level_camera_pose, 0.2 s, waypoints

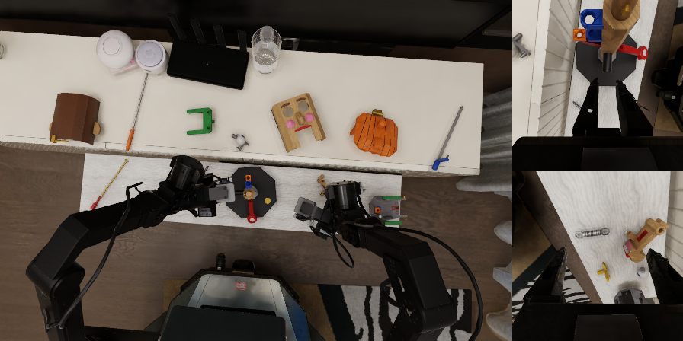R 174 887 -70, -19 98 8, 38 0 92, 92. L -87 840 -18, 58 81 6, 9 1 -100, 22. Camera 870, -1 100 5, 100 1 0
R544722232481598508538500592092 L478710246558581506509501400022

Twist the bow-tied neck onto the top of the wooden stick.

R554719235480598506530500595093
